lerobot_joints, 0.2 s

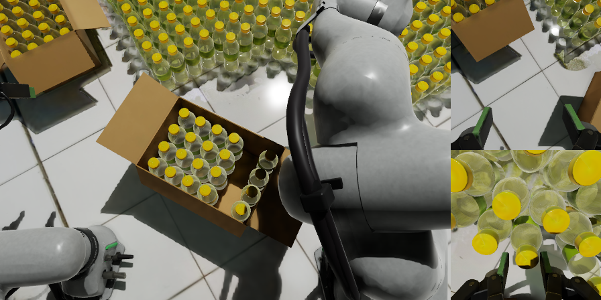R joints -101 -36 97 -123 43 119 2, 539 -360 172, -2 1 -100, -46 -89 0, 45. L joints 6 -62 7 -161 1 125 10, 343 445 370, 44 -2 -90, 3 -100 4, 90. Camera 57 -47 925, 28 3 -96, 2 -100 -3
{"right_j1.pos": -101.3, "right_j2.pos": -36.3, "right_j3.pos": 97.4, "right_j4.pos": -122.6, "right_j5.pos": 42.8, "right_j6.pos": 118.5, "right_j7.pos": 2.5, "right_grip.pos": 50, "left_j1.pos": 5.7, "left_j2.pos": -61.7, "left_j3.pos": 7.2, "left_j4.pos": -161.1, "left_j5.pos": 0.7, "left_j6.pos": 125.2, "left_j7.pos": 9.9, "left_grip.pos": 99}

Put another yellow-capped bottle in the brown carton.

{"right_j1.pos": -101.5, "right_j2.pos": -36.6, "right_j3.pos": 98.2, "right_j4.pos": -123.7, "right_j5.pos": 43.4, "right_j6.pos": 120.7, "right_j7.pos": 1.6, "right_grip.pos": 50, "left_j1.pos": 5.7, "left_j2.pos": -61.7, "left_j3.pos": 7.2, "left_j4.pos": -161.1, "left_j5.pos": 0.7, "left_j6.pos": 125.2, "left_j7.pos": 9.9, "left_grip.pos": 99}
